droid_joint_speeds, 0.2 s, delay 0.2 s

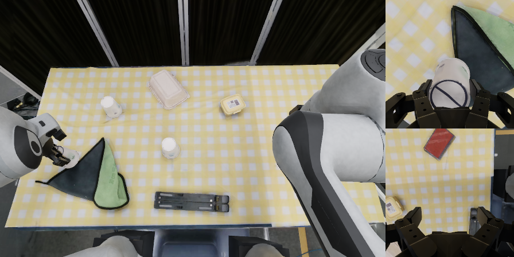R joints 1 -40 -1 -152 -1 112 46, 332 -254 315, -1 -1 -100, -100 0 1, 85. L joints 20 -3 14 -157 2 153 30, 329 473 104, 0 0 -100, -67 -74 0, 57. Camera 143 -7 879, 37 2 -93, 5 -100 0

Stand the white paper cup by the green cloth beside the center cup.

[0.00, 0.00, 0.00, 0.00, 0.00, 0.00, 0.00, 0.00, -0.08, 0.05, -0.11, 0.04, -0.03, 0.01, -0.40, 0.33]
